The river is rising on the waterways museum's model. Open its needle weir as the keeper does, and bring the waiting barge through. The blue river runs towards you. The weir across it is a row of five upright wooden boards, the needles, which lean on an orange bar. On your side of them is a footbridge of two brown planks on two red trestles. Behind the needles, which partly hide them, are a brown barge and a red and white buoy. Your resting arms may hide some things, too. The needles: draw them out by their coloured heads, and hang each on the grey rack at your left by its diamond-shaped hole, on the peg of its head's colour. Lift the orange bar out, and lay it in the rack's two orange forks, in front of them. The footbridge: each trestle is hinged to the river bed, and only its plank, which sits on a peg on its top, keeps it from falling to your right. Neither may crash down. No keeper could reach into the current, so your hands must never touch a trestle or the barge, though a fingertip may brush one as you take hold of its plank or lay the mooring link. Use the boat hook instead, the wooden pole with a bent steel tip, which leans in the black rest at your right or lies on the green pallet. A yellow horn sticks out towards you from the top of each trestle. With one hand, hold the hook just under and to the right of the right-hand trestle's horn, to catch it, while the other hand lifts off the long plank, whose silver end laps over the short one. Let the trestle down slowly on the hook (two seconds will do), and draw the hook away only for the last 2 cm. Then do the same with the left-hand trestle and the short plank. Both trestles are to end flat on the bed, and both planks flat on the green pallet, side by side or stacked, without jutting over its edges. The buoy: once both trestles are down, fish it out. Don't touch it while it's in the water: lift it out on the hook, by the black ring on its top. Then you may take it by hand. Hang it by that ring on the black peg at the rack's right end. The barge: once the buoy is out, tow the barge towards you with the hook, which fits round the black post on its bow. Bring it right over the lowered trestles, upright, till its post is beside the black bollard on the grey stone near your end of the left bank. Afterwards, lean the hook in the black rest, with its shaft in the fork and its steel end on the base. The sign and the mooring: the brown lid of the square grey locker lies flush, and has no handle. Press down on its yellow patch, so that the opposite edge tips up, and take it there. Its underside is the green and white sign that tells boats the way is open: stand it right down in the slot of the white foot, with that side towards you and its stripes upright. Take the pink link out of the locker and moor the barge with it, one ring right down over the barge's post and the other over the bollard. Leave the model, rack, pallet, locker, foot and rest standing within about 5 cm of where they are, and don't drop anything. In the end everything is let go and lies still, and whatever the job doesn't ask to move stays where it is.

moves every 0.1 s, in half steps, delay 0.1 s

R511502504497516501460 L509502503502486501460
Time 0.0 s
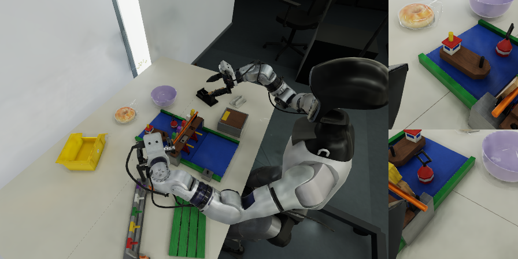C550 R523632414409541494491495599082e598633399 L468639350472531591596504529082e529633289

R522502510497532501460 L521506507503470503460
R531500513497542503473 L529502513507460505460
R534496517497546503492 L529490513508458507476
R536500517497546503500 L526492509508458507488
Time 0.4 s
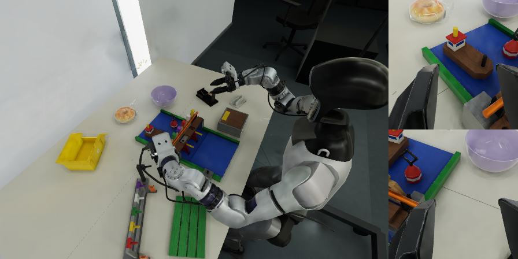C550 R527633415409539512512497599042e597637395 L472642351454529584588504547030e534641290

R538502518496548501500 L526496505506456506500
R539508522496548499500 L524502504506456506500
R538510524496546499500 L522504504504454508500
R537512528496546492500 L531512509502456507500
